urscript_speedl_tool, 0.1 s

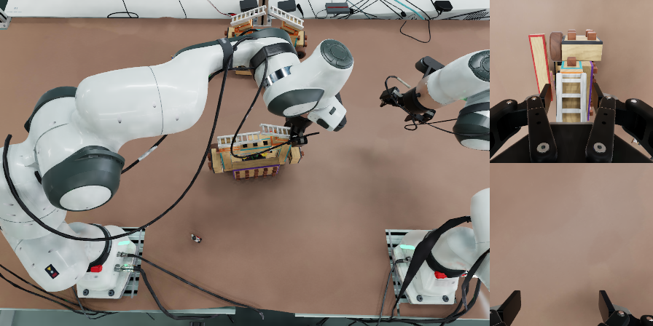R 473 843 463, -4 97 25, 85 17 -50, 88. L 126 793 363, -12 99 -1, 13 1 -99, 51. Camera 1044, -1 95 33, 100 1 0

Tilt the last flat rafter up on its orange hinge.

speedl(in_tool([0.000, 0.000, 0.000, 0.00, 0.00, 0.00]), a=5) # right
rq_move(0) # right
speedl(in_tool([-0.002, 0.000, -0.057, 0.00, 0.00, 0.00]), a=5) # left
rq_move(108) # left
